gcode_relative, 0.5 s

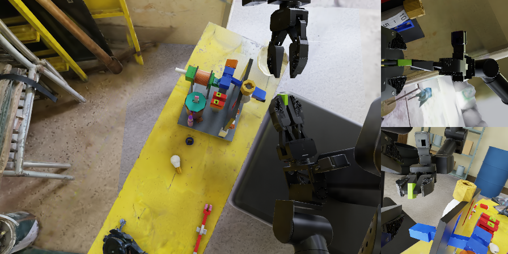R 210 -85 244, -40 83 -38, 46 -17 -87, 51. L 184 -31 218, 60 -80 3, -76 -58 -30, 10. Camera 314 268 913, 9 -18 -98, -90 -44 0

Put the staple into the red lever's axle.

T1 G91 G1 X-4.0 Y7.1 Z-0.7 A-0.9 B-0.2 C2.2 S51.7
T2 G91 G1 X-2.1 Y-3.9 Z8.2 A-0.2 B-1.7 C-1.3 S0.0
